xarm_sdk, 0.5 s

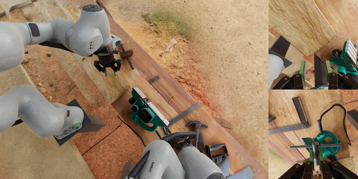R 366 -147 192, 12 27 -96, -95 32 -3, 13. L 352 301 219, -15 -21 -97, 79 -61 1, 45. Camera 262 -10 878, 19 22 -96, 76 -64 0
right.set_servo_cartesian([366.1, -146.6, 192.0, -178.3, 16.9, -108.3])
right.set_gripper_position(129)
left.set_servo_cartesian([351.7, 301.0, 219.0, 179.4, 15.1, 52.3])
left.set_gripper_position(438)

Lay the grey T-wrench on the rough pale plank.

right.set_servo_cartesian([399.7, -44.5, 244.1, -179.9, 16.8, -91.6])
right.set_gripper_position(0)
left.set_servo_cartesian([382.6, 129.4, 268.2, 180.4, 20.8, 83.6])
left.set_gripper_position(442)
